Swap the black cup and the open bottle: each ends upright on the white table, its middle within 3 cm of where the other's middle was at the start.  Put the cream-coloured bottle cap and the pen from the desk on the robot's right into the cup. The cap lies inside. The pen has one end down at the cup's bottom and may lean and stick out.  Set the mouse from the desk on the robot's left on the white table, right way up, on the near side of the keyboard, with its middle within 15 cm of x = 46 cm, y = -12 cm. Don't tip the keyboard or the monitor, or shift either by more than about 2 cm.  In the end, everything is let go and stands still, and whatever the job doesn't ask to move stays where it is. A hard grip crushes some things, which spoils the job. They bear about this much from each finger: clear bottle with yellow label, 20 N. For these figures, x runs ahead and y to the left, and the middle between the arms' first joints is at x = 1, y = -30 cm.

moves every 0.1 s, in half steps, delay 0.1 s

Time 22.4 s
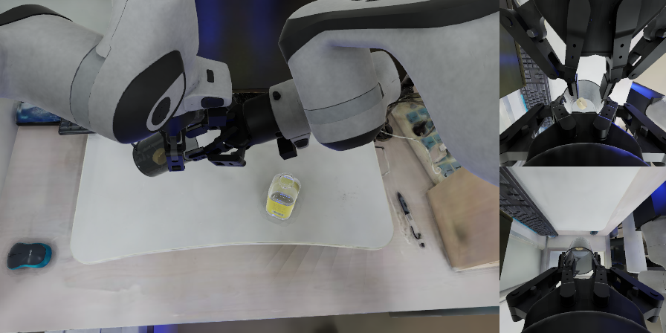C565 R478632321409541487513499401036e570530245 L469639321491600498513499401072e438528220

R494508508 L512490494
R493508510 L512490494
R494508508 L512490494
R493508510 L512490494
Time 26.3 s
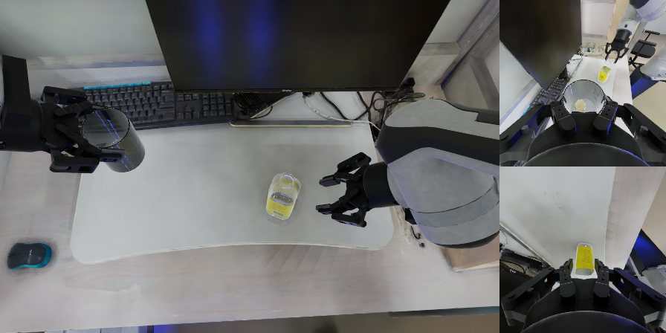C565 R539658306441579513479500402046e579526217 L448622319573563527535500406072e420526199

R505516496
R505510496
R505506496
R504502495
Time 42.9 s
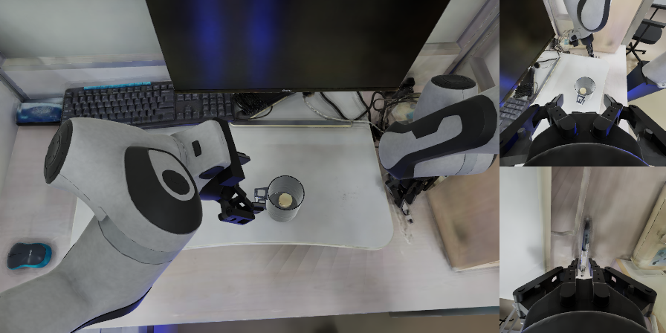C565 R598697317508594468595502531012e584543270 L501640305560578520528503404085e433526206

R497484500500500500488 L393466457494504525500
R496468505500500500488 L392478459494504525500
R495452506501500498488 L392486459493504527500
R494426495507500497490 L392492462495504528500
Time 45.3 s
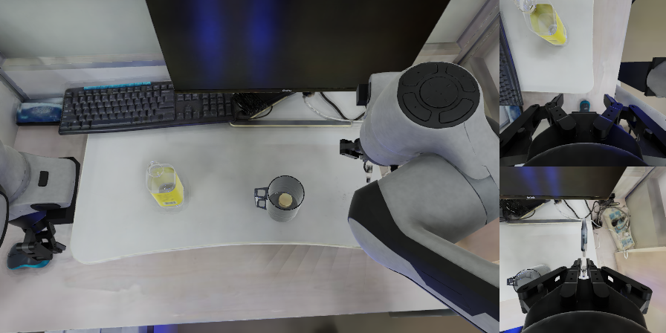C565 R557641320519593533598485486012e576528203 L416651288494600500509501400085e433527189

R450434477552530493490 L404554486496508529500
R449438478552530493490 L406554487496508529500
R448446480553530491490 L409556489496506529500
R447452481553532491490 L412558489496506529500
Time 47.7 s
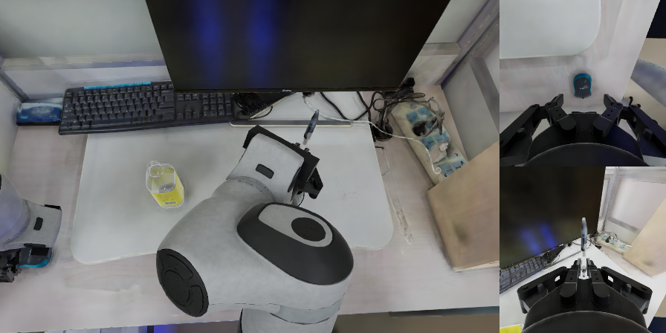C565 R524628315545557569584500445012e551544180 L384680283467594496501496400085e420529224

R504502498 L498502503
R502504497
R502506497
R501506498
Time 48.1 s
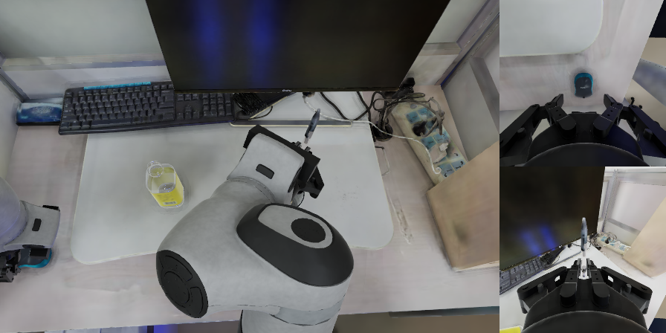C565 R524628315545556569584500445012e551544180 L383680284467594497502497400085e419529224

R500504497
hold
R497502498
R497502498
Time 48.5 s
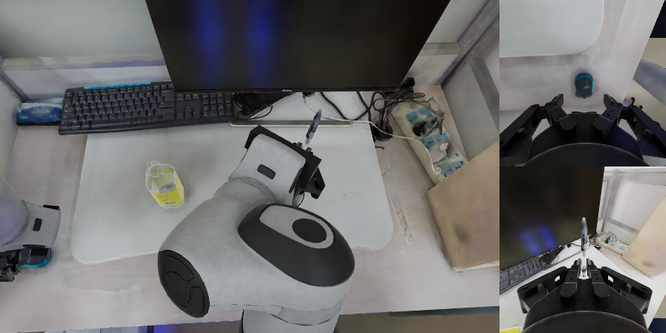C565 R525628315545556569583500445012e551544180 L384680284467594497501498400085e419529224

hold
hold
hold
hold
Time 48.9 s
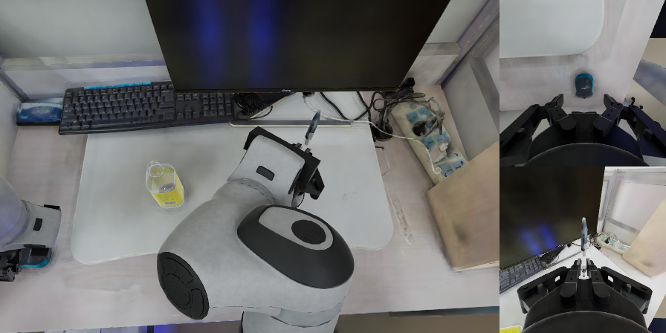C565 R525628314545556569584500445012e551544180 L384680284467594497501498400085e419529224

hold
R496526495490500507490 L492520497
R491550489481500513490 L485538497
R487576481472500519490 L480560498
R481594474465500524490 L477574498
R480604476464500523490 L476576500
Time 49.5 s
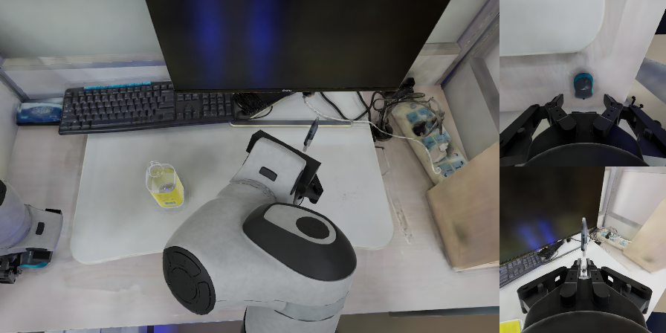C565 R524634313543563565584500445012e552541184 L382684283465594498501498400085e416531228

R482608480466500523490 L476572502
R485596487472502519490 L478560504
R488596496480502515490 L482544504
R489596502489502509490 L487530505
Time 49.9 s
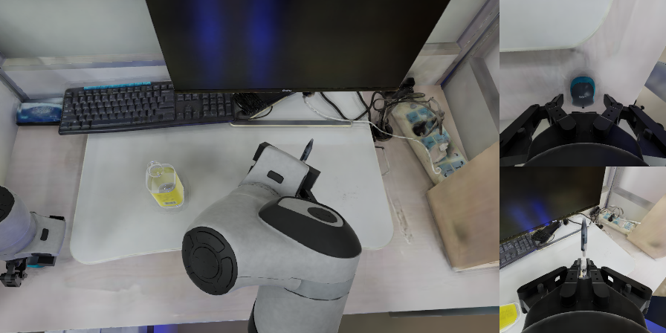C565 R523648310537575555584499446012e553536194 L380693283466594497501497400085e410536236

R491574506495500506490 L489518505
R493556510 L492508504
R492538511 L493504503
R493532513 L494502501500502500460
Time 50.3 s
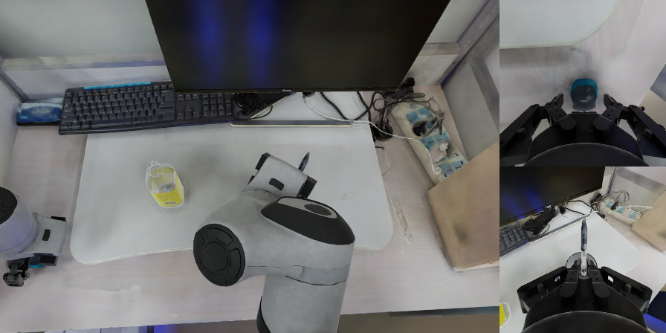C565 R523660309535578552584499445012e547536203 L379697283467594497501497400085e407538239

R493530513 L496500499500502500460
R495528514 L496500499500502500460
R496528516 L496500499500500500460
R496518516 L497490500500500500460
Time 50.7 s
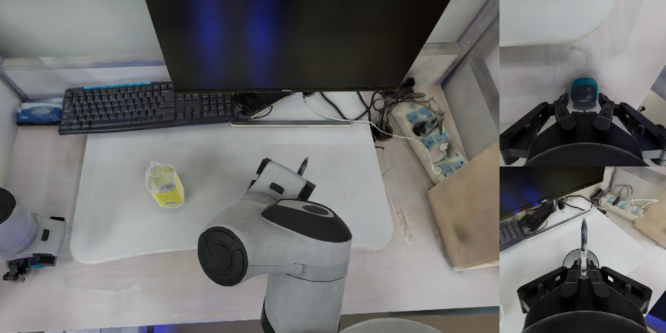C565 R523664309534579551584499445012e544537205 L378697283467594497501497400059e407538239

R496508516 L500480500500502500464
R494502515 L502450501500502500465
R495502514 L502420501499502502465
R495502514 L504396498
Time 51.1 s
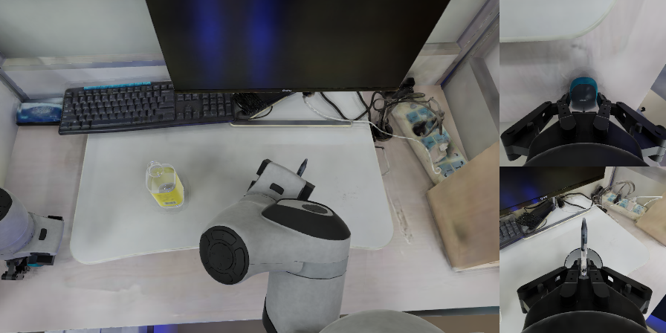C565 R523666309534579551584499445012e543537206 L377694284468595497502497400055e409537237

R495500514 L509380494
R496500512 L517374487
R497500510 L520380482496502505490
R499500509501500498514 L545408493495492504490
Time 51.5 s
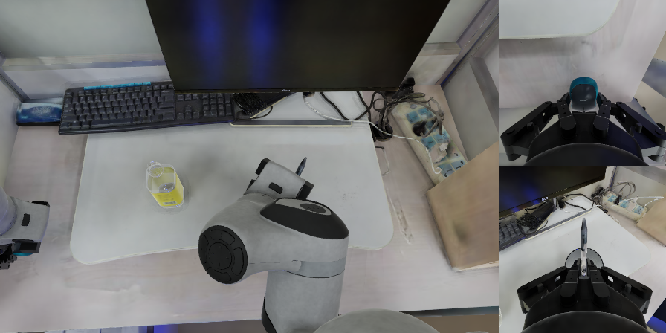C565 R522666311534578552584500445011e542538206 L377680288468595499502499400055e416531227

R499502504501500498508 L567438506493480503490
R502502501500500500508 L582462517494476501490
R497494493e515490503 L592482527493472500490
R495484487 L590492533494468501490
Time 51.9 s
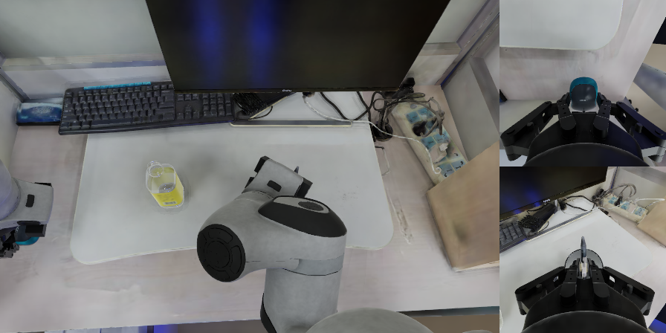C565 R522665312534578553584500446017e541538206 L386673292468595496512499401055e424528221

R493476483 L584496538494466501490
R489466475 L585500543494466501490
R491460469 L583506545493466500490
R492458467 L585508546494466498490
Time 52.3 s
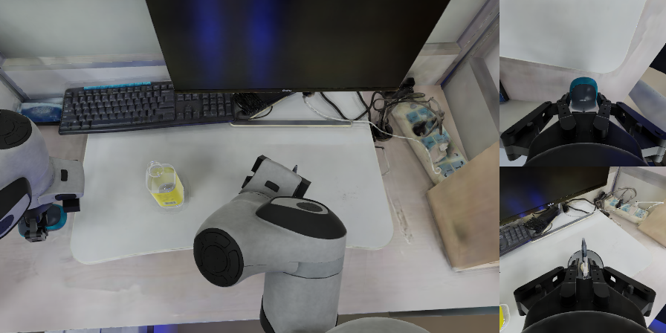C565 R520661311533577555585502447019e544537203 L398672299468594491527500404055e426529225

R492448463493504500500 L587510547494464498490
R493438458491504499500 L588510546494464498490
R493432455491502499500 L588508546492464497490
R491424451491502499500 L586512542492466497490
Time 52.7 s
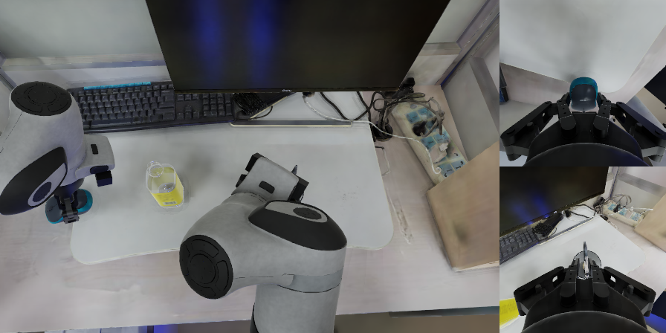C565 R518653308533576556584503446019e551535199 L408672306470594487541501409055e426531231

R491418451492502497500 L584516541492466497490
R493414455492502497500 L578520536492468497490
R494428464492500497500 L560534523492476497490
R499446470492500497500 L540546509491484499490
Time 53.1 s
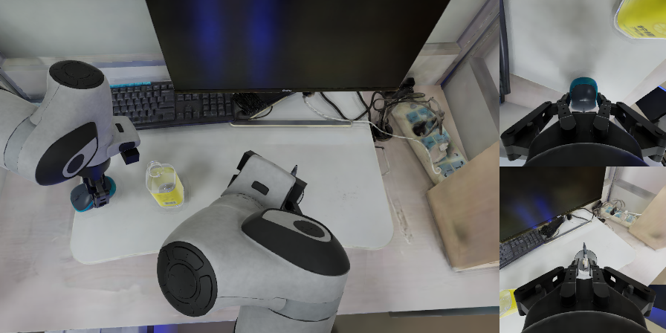C565 R515640303533577555584503446019e560535191 L420675314473595483555501416055e427535240

R506470477492500497500 L525546496491490499490
R511488481491502496500 L516540492491494499490
R512496484490502497500 L510522493496496499490
R510500483490502497500 L508508496
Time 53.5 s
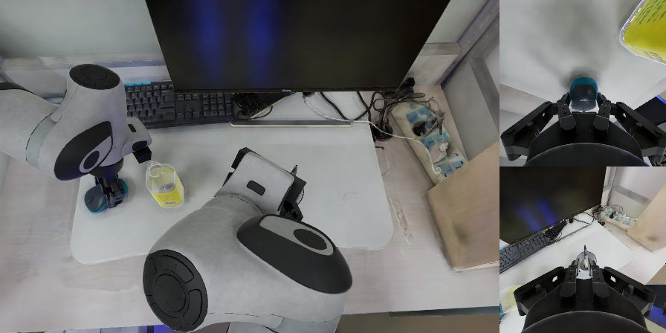C565 R514637302533576556584503446019e562536187 L422682314475594479558497418055e426538246

R510500483490502497500 L505498496
R510500483490502497500 L505498496
R505500486491500499500 L505500496
R501500491494500498500 L505500496
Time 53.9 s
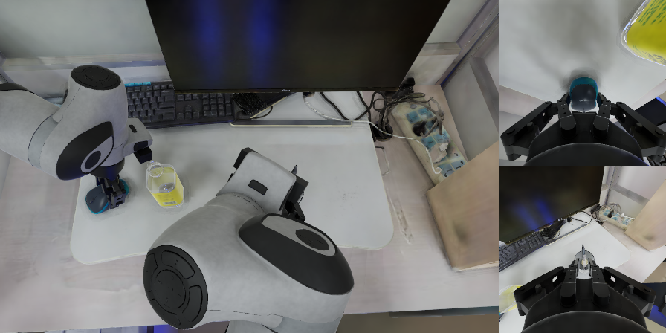C565 R515637301534577554584501445019e563535187 L422682314475594479558498419055e426539247

R501500496 L505500496497500500523
L504498495497500500523
L502498497497500500523
L501498496497500500516
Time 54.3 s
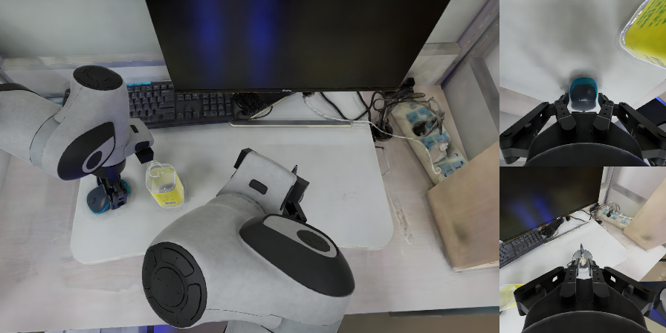C565 R516636300535578552584500445019e564535187 L423682315474594479558498419070e426539247

L501498496497500500508
L500498497
hold
hold
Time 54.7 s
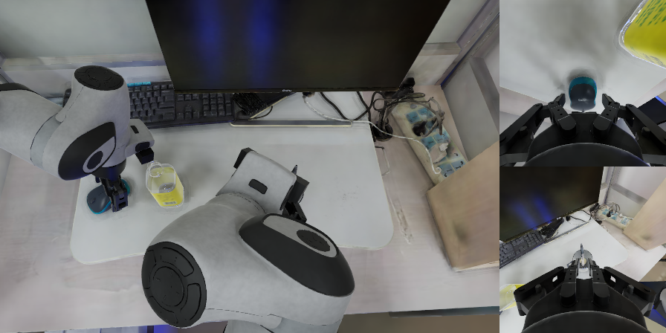C565 R515636300535578552584500445019e564535187 L423682314474594478558497419078e426539247

hold
hold
hold
hold
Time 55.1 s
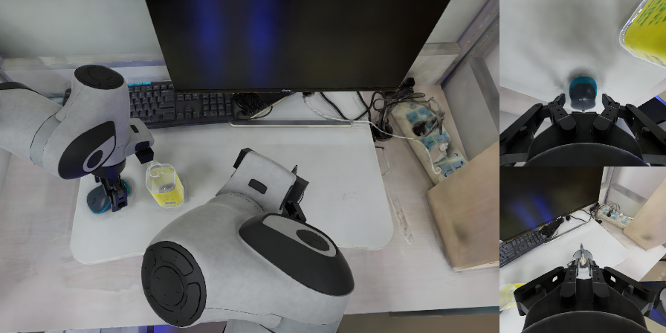C565 R515637300534578552584500445019e564535187 L423682314474594478558497419078e426539247

L509474504
L515452511
L519436514
L517442510
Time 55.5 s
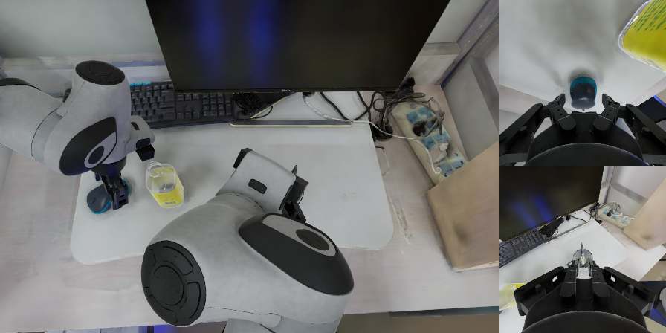C565 R515637300534578552584500445019e564535187 L424679316474594477559497419078e427538246

L514444505
L510452500
L508456499
L507460500
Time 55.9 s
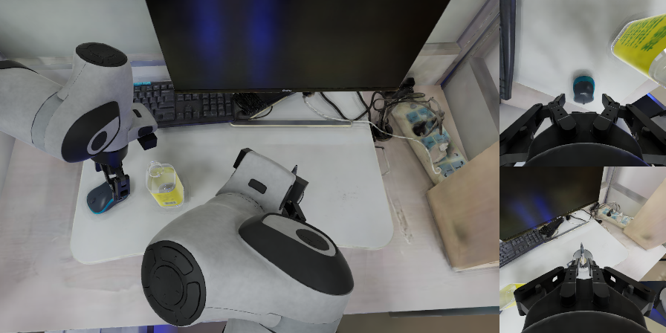C565 R515637300534578552584500445019e564535187 L426672317473594478559498419078e428536243

L507464500
L507468497
L507470497
L507472497
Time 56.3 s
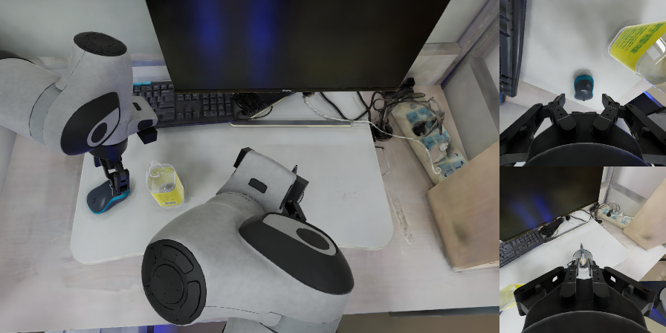C565 R515637300534578552584500445019e564535187 L427669318473594478559498419078e429535241

L505472496
L504476495
L502482494
L502486494
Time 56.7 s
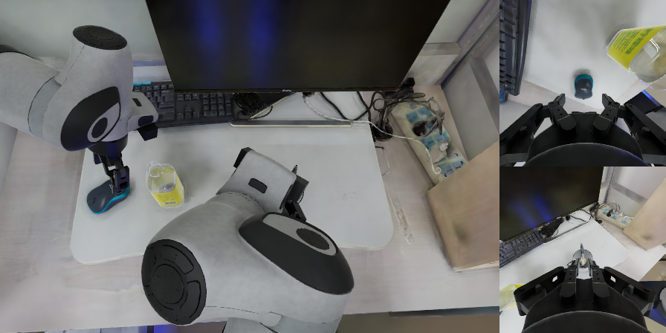C565 R515637300534578552584500445019e564535187 L427667319473594478559498419078e429535240

L502488494
L502490494
L502490494
L499490494
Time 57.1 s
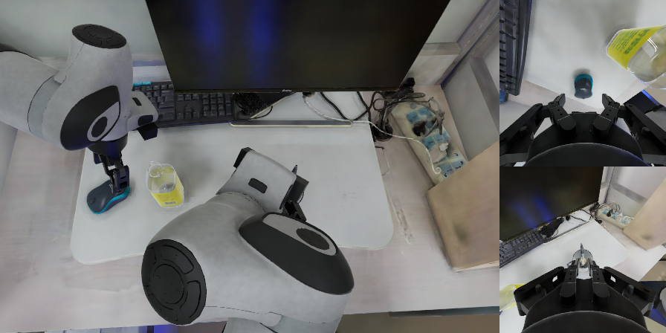C565 R515637300534578552584500445019e564535187 L428666319474594478559497419078e429535240

L499492494
L499496494
L499500494
L499502494
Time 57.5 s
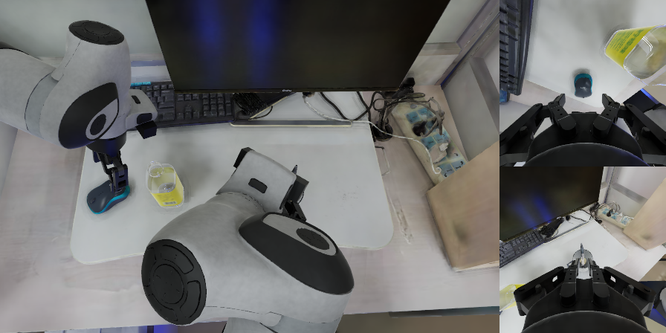C565 R515637300534578552584500445019e564535187 L428665319474594478558497418078e429534239

L498504496
hold
hold
hold
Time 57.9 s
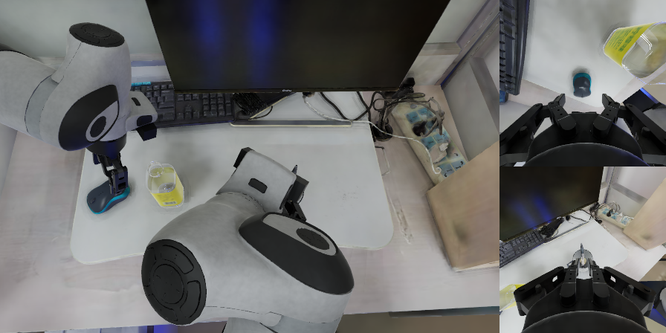C565 R515637300534578552584500445019e564535187 L428665318474594477558496418078e429534239

hold
hold
hold
hold
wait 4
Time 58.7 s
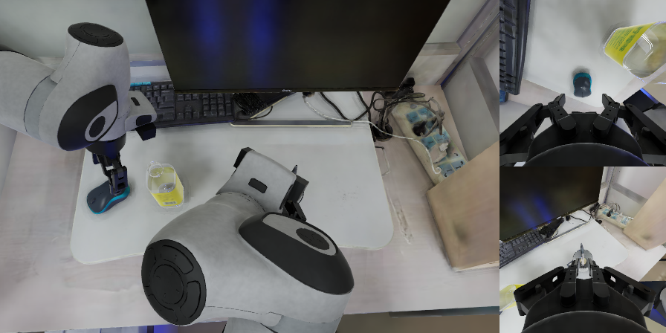C565 R515637300535578552584500445019e564535187 L428665318474594478558497419078e429534239

hold
hold
hold
hold
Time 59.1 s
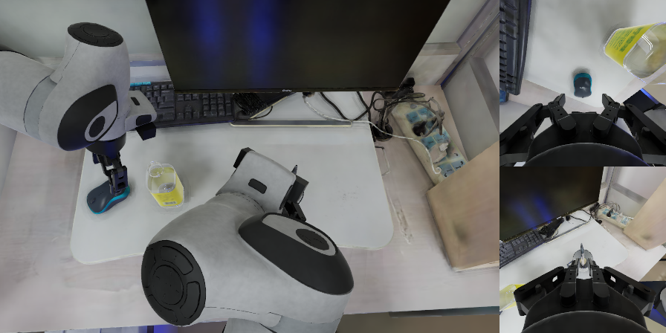C565 R515637300535578552584500445019e564535187 L428665318474594478558497419078e429534239

hold
hold
hold
hold
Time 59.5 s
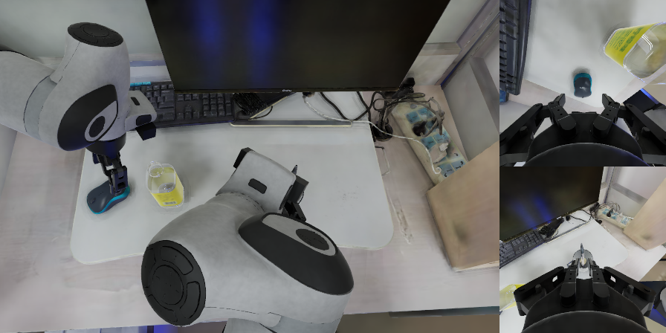C565 R515637300535578552584500445019e564535187 L428665318474594478558497419078e429534239

done
